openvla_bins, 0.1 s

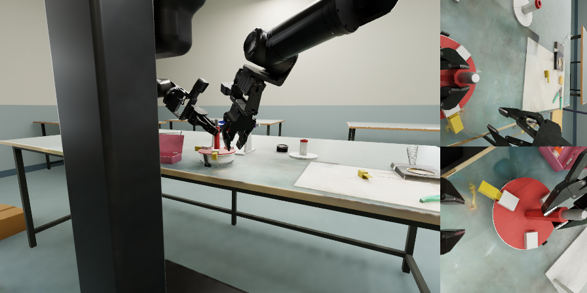R 44 -4 714, -15 78 61, 93 -10 36, 32. L -14 -58 833, 76 62 -21, -39 17 -91, 20. Camera 212, 0 -98 -18

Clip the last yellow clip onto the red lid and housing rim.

137 128 127 127 115 124 79 128 128 128 128 128 128 0
